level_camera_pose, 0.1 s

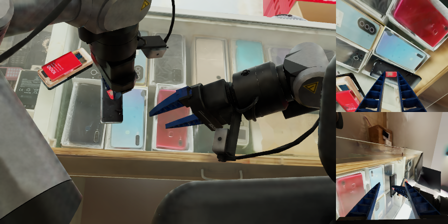R 64 617 340, -82 57 -6, -57 -82 -4, 59. L -44 672 429, 0 100 -1, 53 -1 -85, 25. Camera 690, 10 86 50, 99 -12 0
R516654335418557494443418496059 L489668357500600499553499415025

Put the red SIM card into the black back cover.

L489668357500600500554500416021
